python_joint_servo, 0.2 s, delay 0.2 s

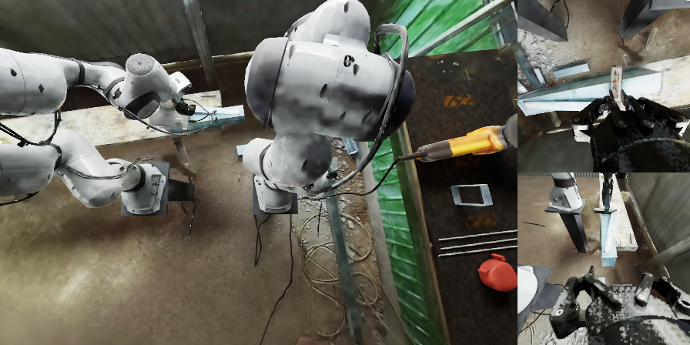R joints -25 -5 9 -159 52 116 25, 306 -211 125, -11 76 -65, 99 14 0, 88. L joints -50 -16 16 -169 10 155 -44, 263 95 95, 0 1 -100, 3 100 1, 22. Camera -90 -208 936, 13 -1 -99, -1 -100 1
right.servo_j([-0.430, -0.081, 0.164, -2.768, 0.903, 2.028, 0.429])
right.gripper.move(0.088)
left.servo_j([-0.875, -0.271, 0.273, -2.955, 0.173, 2.700, -0.763])
left.gripper.move(0.022)

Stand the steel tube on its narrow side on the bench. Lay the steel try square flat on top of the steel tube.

right.gripper.move(0.087)
left.servo_j([-0.883, -0.266, 0.284, -2.953, 0.161, 2.702, -0.752])
left.gripper.move(0.042)
